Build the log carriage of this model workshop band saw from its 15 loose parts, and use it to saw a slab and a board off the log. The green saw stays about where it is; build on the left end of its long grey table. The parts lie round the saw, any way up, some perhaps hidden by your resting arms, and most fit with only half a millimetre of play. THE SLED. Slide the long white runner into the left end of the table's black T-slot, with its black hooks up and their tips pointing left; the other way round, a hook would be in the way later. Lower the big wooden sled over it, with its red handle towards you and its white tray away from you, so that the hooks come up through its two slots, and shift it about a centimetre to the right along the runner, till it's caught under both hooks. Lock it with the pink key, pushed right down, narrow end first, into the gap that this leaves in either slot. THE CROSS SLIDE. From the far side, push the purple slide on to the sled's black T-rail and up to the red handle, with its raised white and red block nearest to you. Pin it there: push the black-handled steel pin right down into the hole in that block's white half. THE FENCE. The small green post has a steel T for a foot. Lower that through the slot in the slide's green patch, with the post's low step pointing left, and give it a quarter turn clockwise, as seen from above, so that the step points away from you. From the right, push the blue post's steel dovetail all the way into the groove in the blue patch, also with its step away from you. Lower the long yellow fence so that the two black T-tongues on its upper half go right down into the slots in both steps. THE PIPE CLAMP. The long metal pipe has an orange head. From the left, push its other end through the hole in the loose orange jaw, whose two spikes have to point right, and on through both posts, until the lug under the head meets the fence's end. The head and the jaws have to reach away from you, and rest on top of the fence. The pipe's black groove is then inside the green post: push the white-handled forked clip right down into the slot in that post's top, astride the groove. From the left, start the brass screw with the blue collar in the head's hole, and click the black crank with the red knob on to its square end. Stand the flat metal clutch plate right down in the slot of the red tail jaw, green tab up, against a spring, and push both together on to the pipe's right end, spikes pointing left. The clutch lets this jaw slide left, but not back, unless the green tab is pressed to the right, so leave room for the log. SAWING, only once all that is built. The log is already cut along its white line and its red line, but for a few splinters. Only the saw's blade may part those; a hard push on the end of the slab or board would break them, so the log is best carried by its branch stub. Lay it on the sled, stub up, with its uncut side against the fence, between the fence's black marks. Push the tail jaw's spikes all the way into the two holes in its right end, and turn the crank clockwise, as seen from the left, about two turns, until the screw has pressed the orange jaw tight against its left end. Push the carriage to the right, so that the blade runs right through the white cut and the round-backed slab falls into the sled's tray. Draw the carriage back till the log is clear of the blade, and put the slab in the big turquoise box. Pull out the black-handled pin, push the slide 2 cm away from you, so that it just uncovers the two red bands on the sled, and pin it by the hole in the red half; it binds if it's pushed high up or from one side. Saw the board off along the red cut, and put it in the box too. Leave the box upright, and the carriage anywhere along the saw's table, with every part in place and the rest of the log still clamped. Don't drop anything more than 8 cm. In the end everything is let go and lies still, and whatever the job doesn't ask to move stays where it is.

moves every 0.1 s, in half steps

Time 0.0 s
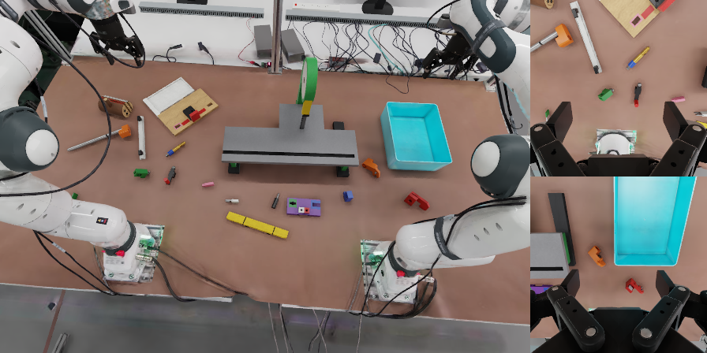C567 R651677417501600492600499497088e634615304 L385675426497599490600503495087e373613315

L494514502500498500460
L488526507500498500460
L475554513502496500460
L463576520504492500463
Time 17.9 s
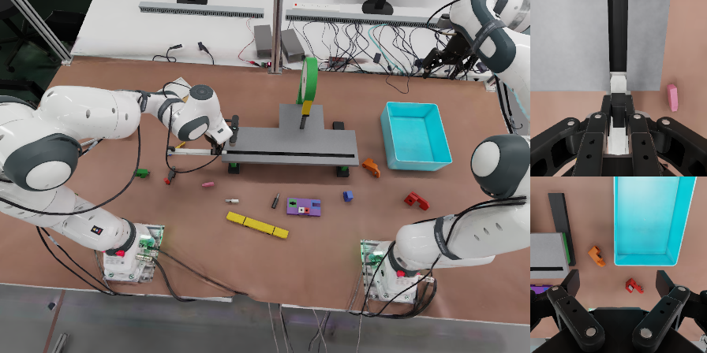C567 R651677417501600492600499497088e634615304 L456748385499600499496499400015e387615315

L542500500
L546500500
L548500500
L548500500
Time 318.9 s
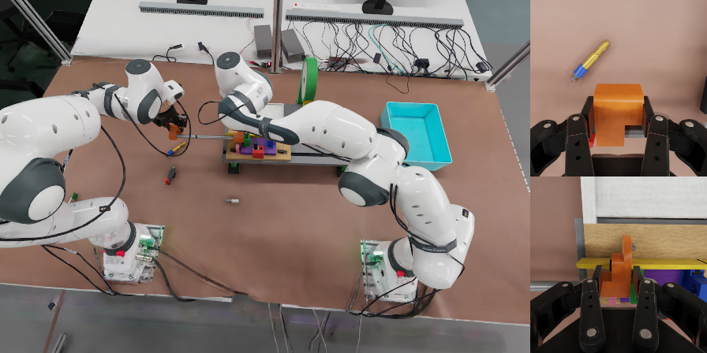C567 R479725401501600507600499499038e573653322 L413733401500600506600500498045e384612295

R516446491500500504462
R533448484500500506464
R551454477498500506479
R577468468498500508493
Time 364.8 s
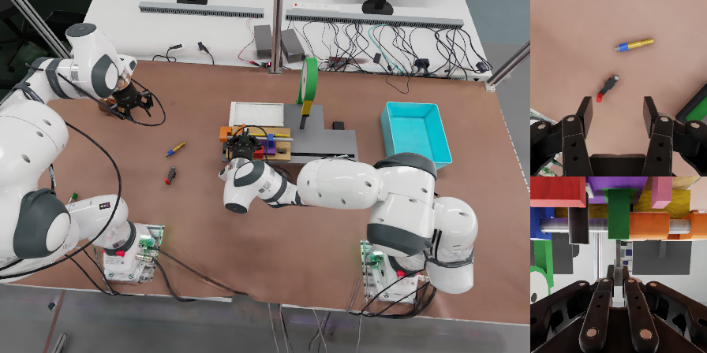C567 R485719392503526596400501502010e575635291 L392704394501600500585499553052e387615276

R500508498
R500506498
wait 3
R500506498
R500510498
R500518498
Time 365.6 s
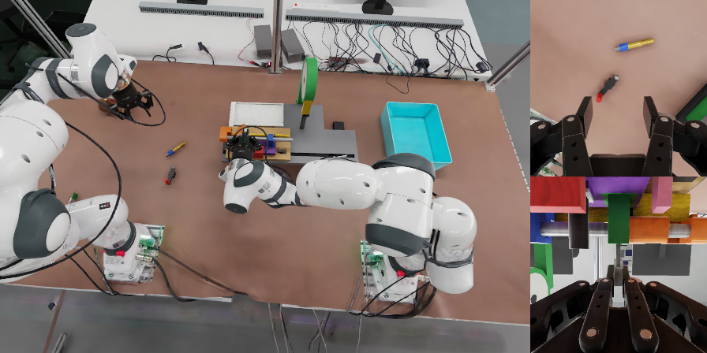C567 R485720392503526596400501502010e575635291 L392704394501600500585499553052e387615276

R500522498
R500522498
R500522498
R500522498
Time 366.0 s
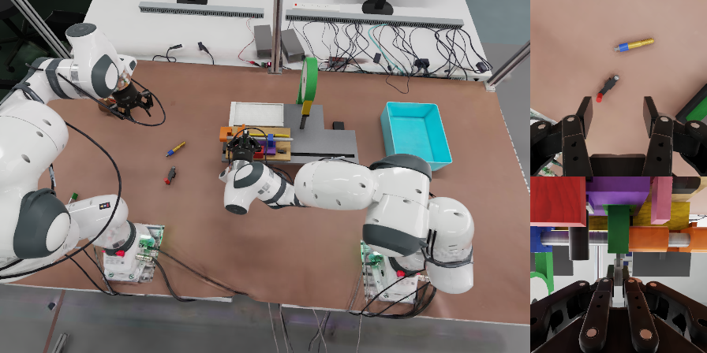C567 R485723392503526596400501503010e573636291 L392704394501600500585499553052e387615276

R500516498
R500514498
R500514498
R500510498
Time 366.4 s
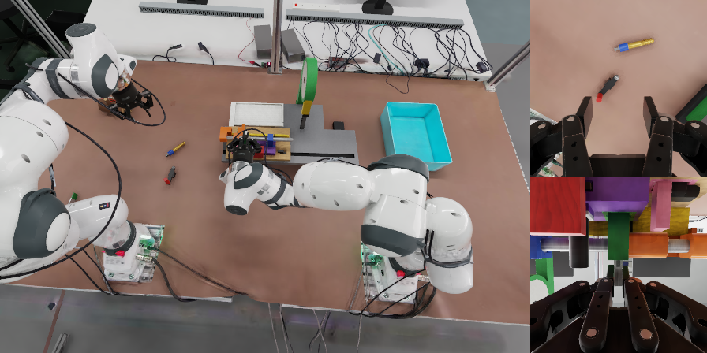C567 R485724392503526596400501503010e573637291 L392704394501600500585499553052e387615276

R500510498
R500510498
R500510498
R500510498
R500510498
R500510498
R500510498
R500510498
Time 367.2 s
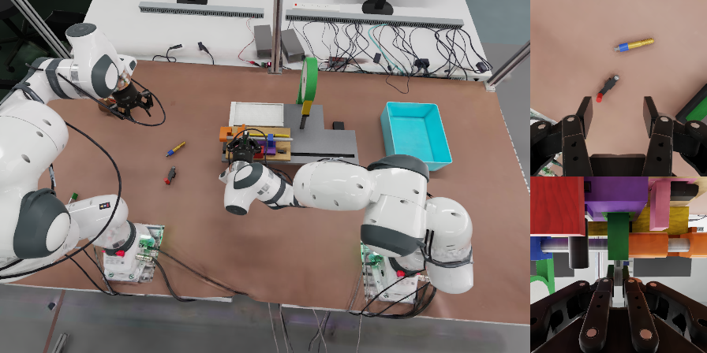C567 R485724392503526596400500503010e573637291 L392704394501600500585499553052e387615276

R500508500
R500508500
R500508500
R500508500
R500504500500500500514
R500500500500500500512
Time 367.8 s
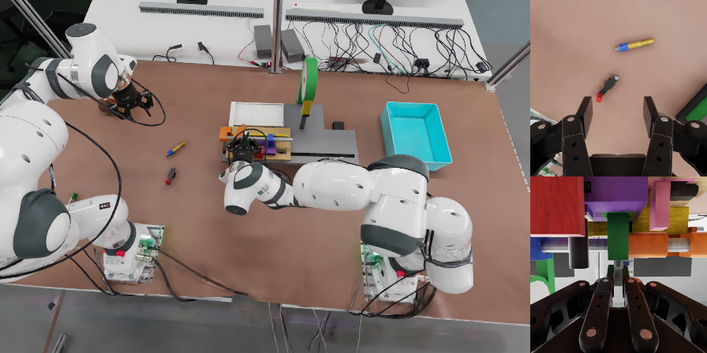C567 R485725392503526596400499503015e573637292 L392704394501600500585499553052e387615276

R500500500500500500512
hold
R498486498
R498476494
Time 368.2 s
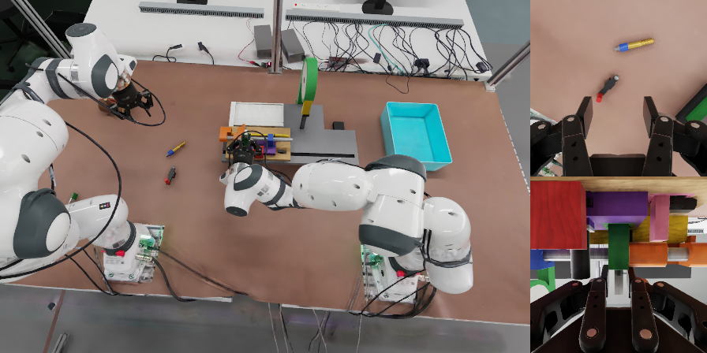C567 R485727392503527596400500503022e572638292 L392704394501600500585499553052e387615276

R497474486
R497472478
R499472476
R499470472
R500468468
R500468468
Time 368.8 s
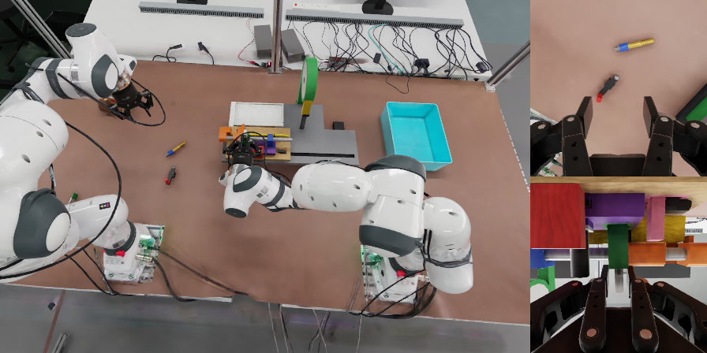C567 R485727390503527596400500503022e572638291 L392704394501600500585499553052e387615276

R502468466
R502468464
R502468466
R502468468
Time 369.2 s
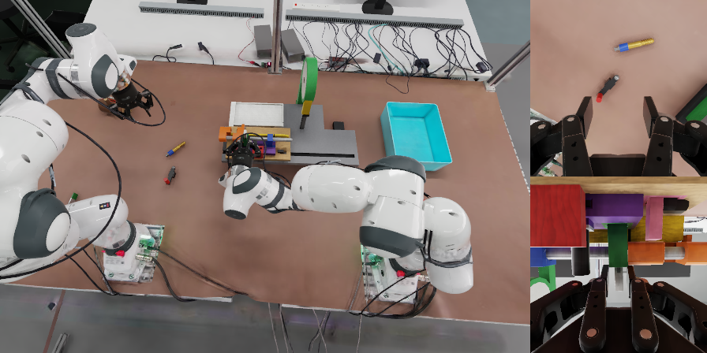C567 R484726389503526596400500503022e572638291 L392704394501600500585499553052e387615276

R502470470
R503470472
R507472478
R517480489
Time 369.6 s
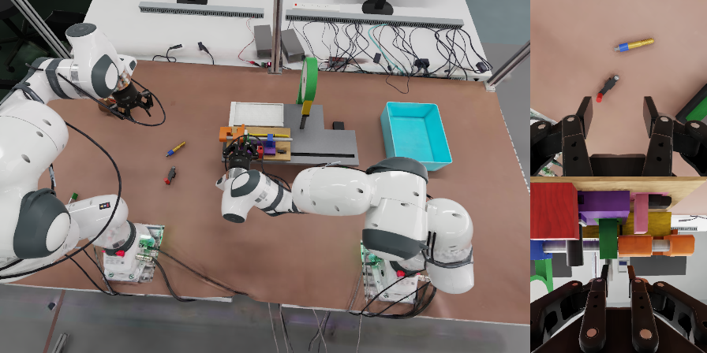C567 R482724386501526596400498501022e573637290 L392704394501600500585499553052e387615276

R524486497
R526488501
R524488501
R520488501
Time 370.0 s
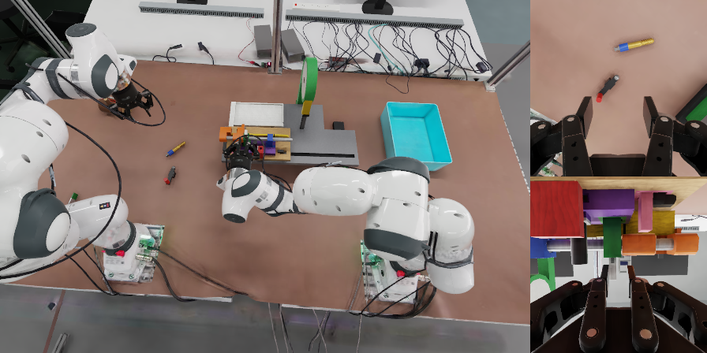C567 R483724386502526596400499502022e573636290 L392704394501600500585499553052e387615276

R514490499
R510492500
R508494500
R506494500
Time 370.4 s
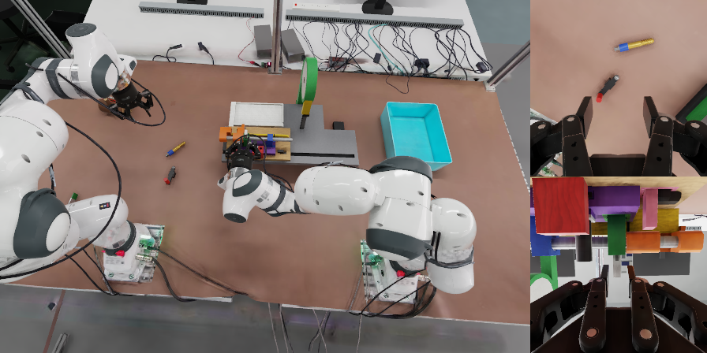C567 R484723386503527596400499503022e574635290 L392704394501600500585499553052e387615276

R504496500
hold
hold
hold
hold
